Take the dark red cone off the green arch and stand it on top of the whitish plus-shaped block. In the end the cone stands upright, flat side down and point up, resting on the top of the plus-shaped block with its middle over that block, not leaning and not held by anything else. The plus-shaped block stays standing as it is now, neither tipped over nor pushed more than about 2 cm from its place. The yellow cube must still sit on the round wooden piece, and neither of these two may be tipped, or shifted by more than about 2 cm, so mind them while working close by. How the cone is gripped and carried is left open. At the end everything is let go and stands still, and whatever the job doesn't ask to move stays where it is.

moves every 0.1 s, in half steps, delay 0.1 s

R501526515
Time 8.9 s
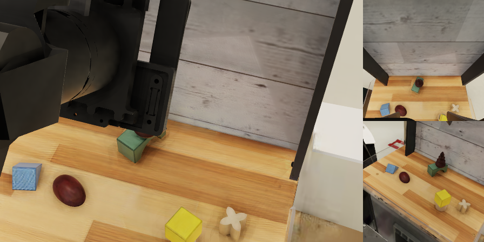C553 R484596331523565572595500470074

R503552529498498499500
R502582530493498502500
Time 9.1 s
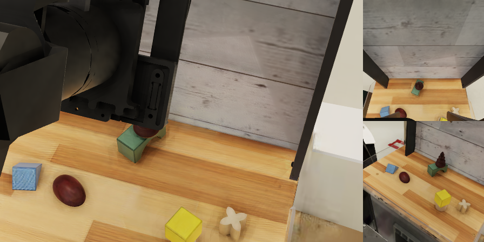C553 R484594333524562575595500470074

R500618525482498504500
R496628528479496505500
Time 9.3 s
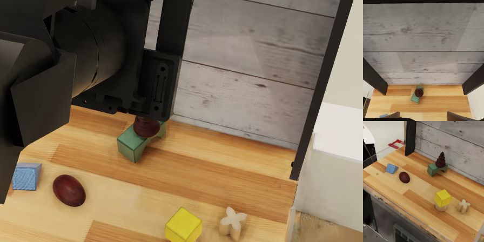C553 R485596336524560577595500470074

R495620528482496504500
R493616527483496505500
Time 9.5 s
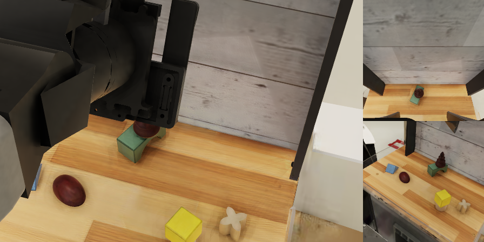C553 R486605340524562575595500470074

R491614525483496505500
R491612520483496505500
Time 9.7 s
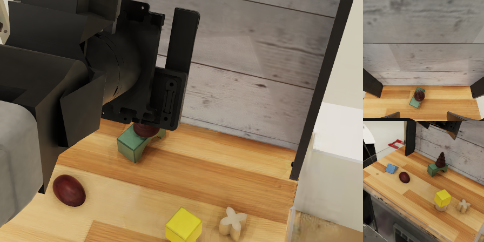C553 R486609343523562575596500471074

R489594507483496505500
R489584502484496503500
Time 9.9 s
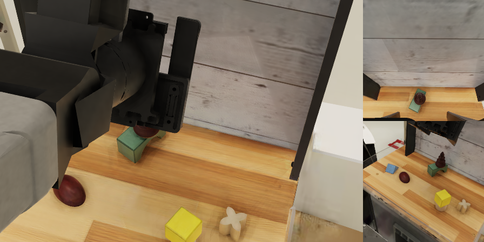C553 R487616346522563574596500471074

R490576505486496504500
R490578505486496504500
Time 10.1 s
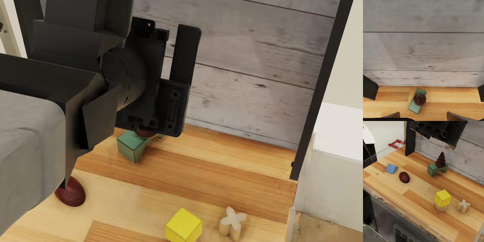C553 R487619348522563574596500471074

R487580500486496504500
R487574495486496504500
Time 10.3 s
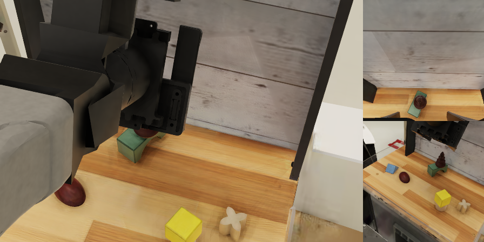C553 R487621349522563574596500472074

R486566493486496504500
R487564494486496504500
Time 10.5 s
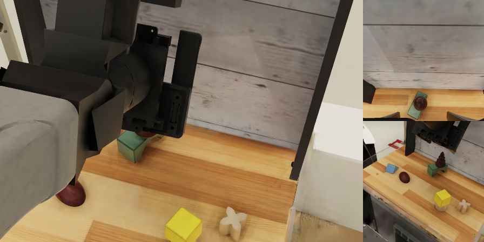C553 R487624350522563574596500472074

R487562494486496504500
R486564493486496504500
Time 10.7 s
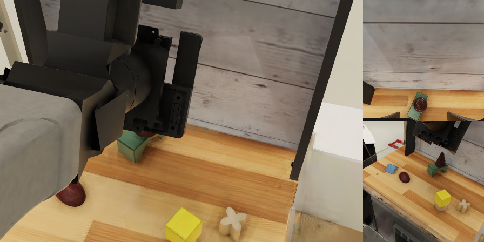C553 R487624351522563574596500472074

R486562491486496504500
R485556488486498504500
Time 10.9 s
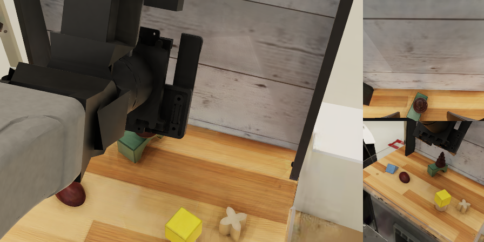C553 R488626352522564574596500472074

R486552485486498504500
R486550485487498502500
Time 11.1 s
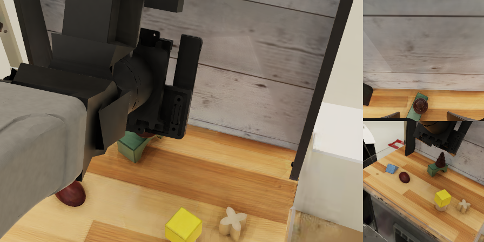C553 R488627352522564574596500472074

R486548485487496502500
R486548485487496502500
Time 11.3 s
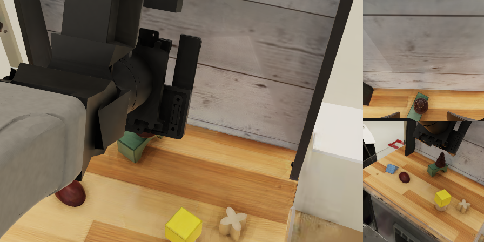C553 R487627352521564574596500472074

R490542486489498502500
R494524492493498502500
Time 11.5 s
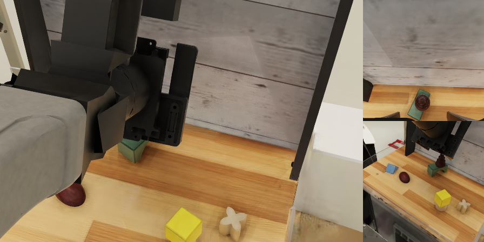C553 R486631351520567571596500473074

R499508497
hold
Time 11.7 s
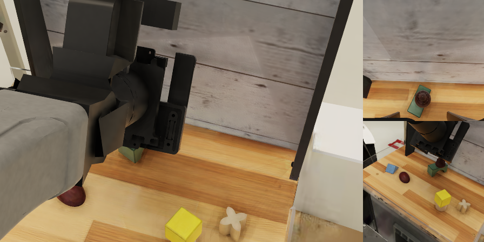C553 R486633350520568570596500473074

hold
R502512511500500500489
R504522520500500500489
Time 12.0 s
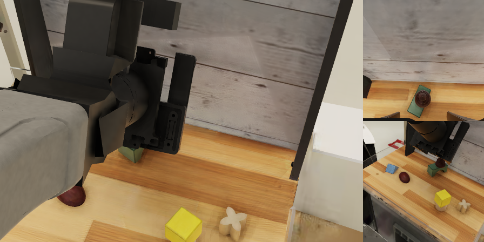C553 R486633350520568570596500473069

R504528525
R502522524
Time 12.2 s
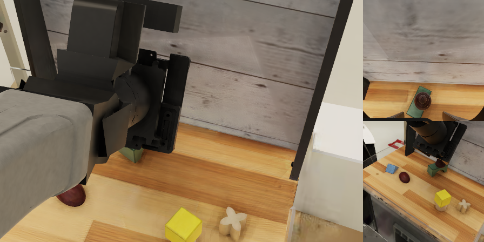C553 R486636351519569570596500473062

R502510524
R504502525504500499493
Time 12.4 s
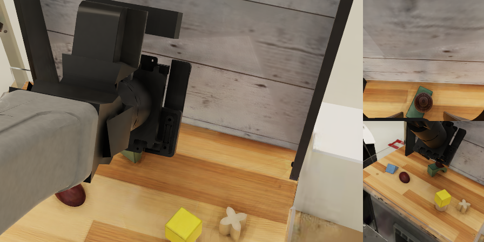C553 R486639352519570569596500474063

R506498525505500498493
R508496526
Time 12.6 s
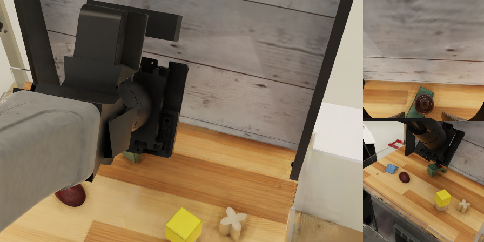C553 R486641353519570569597500474055

R507494528507502498500
R507492528507502498500
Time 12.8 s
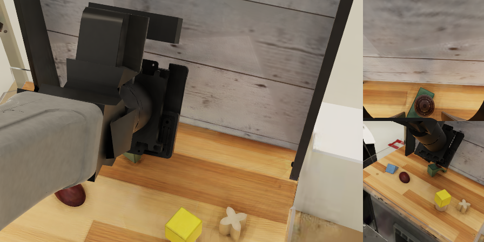C553 R486642354519570568597500474057

R508486526507502498500
R507480523507502498500
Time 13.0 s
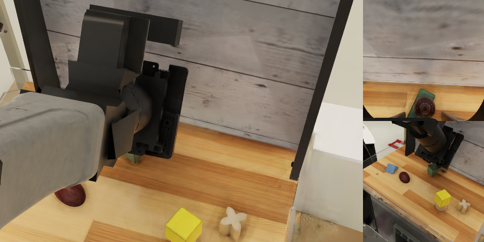C553 R486644354519571568597500474056

R507476523507502498500
R509474524507502498500
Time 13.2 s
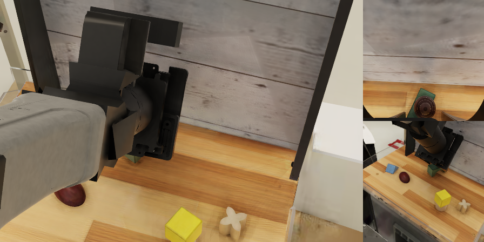C553 R486644354518571568597500474056

R509474522507502498500
R508476520507502498500
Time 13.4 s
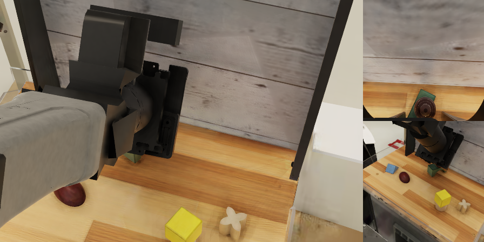C553 R486643355519570569597500474056

R505482515
R504490508
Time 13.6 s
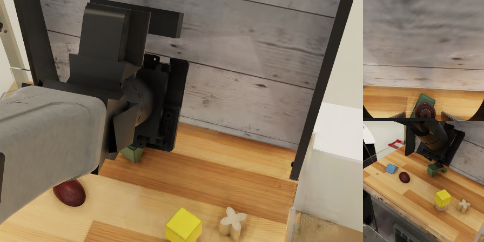C553 R486642357519569570597500474056

R503494503
R504498501
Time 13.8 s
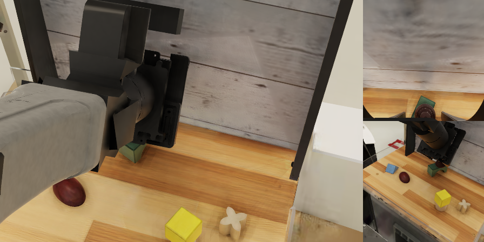C553 R487641357519569570597500474056

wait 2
R502500501500502500495
R502500501500500500495
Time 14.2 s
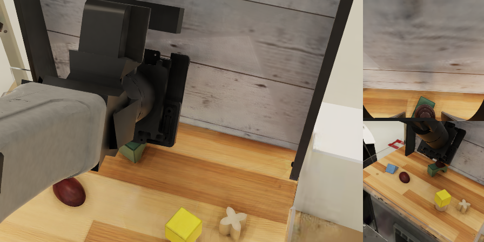C553 R487641357519568570597500474054

R500500500500500500490
R500500500500500500490
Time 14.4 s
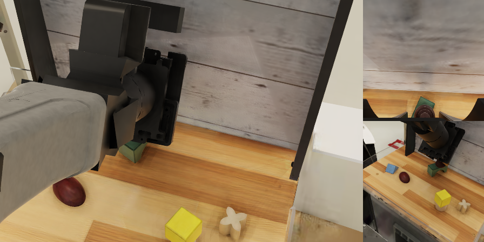C553 R487641357519568570596500474047

R500500500500500500490
R501502498500500500490
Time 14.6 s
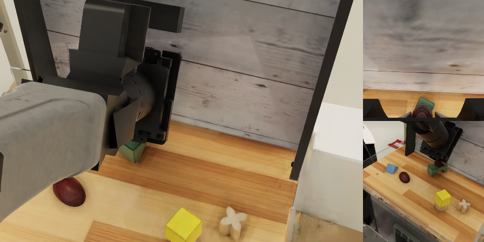C553 R487641357519568570596500474037

R501502498500500500490
R501502498500500500490
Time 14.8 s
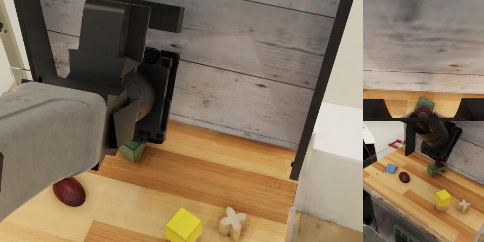C553 R487641357519568570596500474031

R500500500500500500495
R501502498500500500490
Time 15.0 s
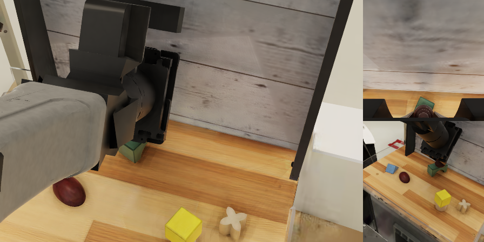C553 R487641357519568570596500474030

R501502498500500500495
R501502498500500500495
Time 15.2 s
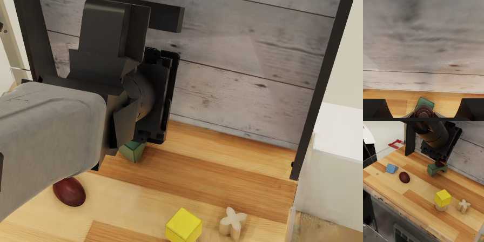C553 R487641357519568570596500474030

R500478500504500499495
R500456500511500498505
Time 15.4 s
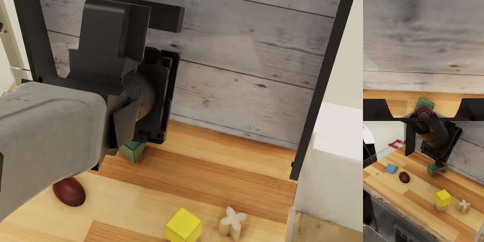C553 R487641358520568570596500474030

R511446487514512496500
R522436474516526497500
R534444457516536497500
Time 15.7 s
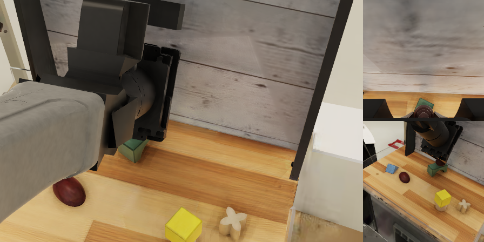C553 R487638357522566572596500472030

R542464445511542500500
R545484437506544500500
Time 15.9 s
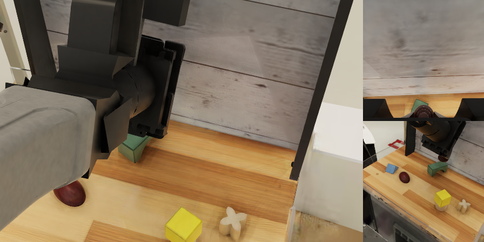C553 R489633355528563573593500464030

R551490433504546501500
R551490433504548501500
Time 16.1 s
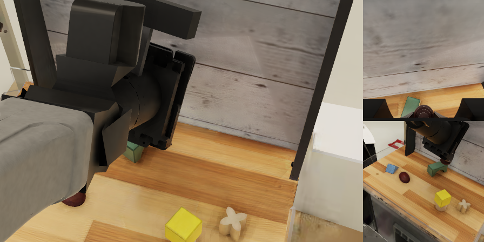C553 R491633353533562571590500457030

R548488434506548500500
R549490432506546500500
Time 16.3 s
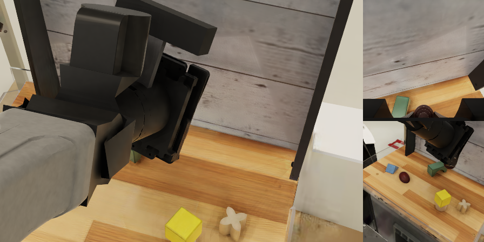C553 R496633348543562566583501445030

R548496430504546501500
R548498430502546501500
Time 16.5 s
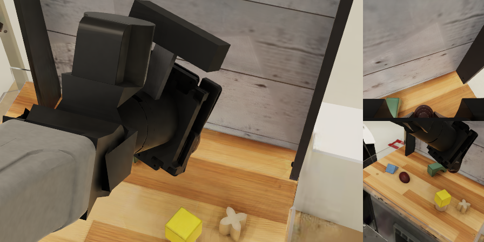C553 R500632344550561561577501436030

R545498431502546501500
R530496449502534501500
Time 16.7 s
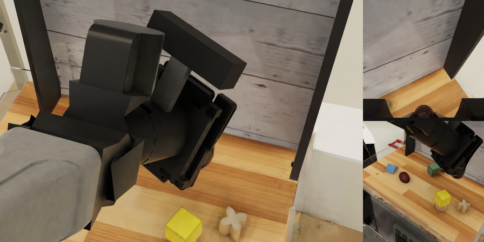C553 R503633340556562555569501428030

R529498453504532501500
R527498454504530501500
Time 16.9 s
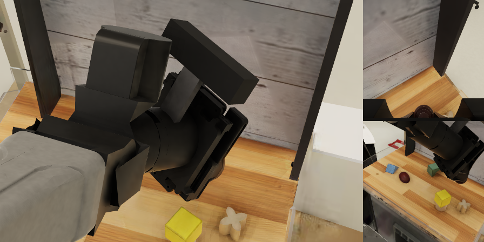C553 R506633337561562550563501422030

R528500450502528501500
R519500458502522501500
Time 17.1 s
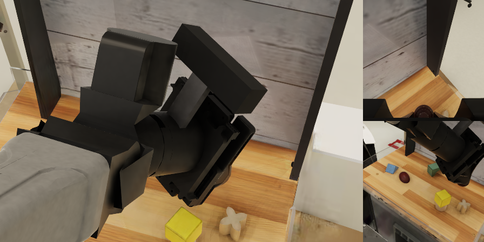C553 R508634335564562546557502418030

R513500464500518500500
R509502467499516502500
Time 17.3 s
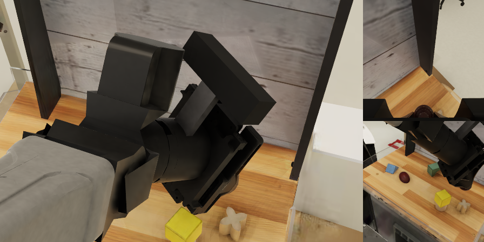C553 R509634333566562543553502415030

R511504468499518502500
R513504469499518502500
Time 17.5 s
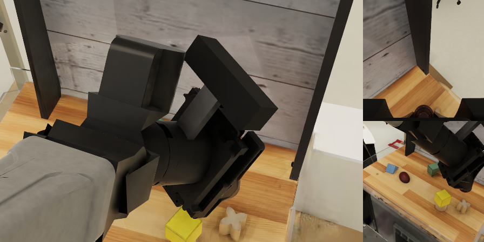C553 R510634331567562540550502413030

R512504470499516502500
R514506471499516502500
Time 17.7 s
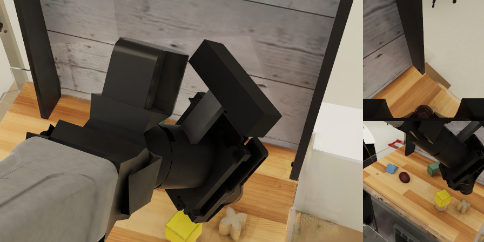C553 R511635330568563537547502412030

R510506476499512502500
R507506481497510501500
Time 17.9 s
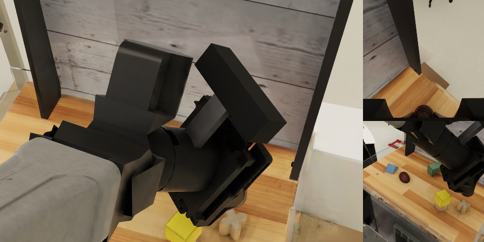C553 R512635329569563535544502410030

R501506484497506501500
R501504485
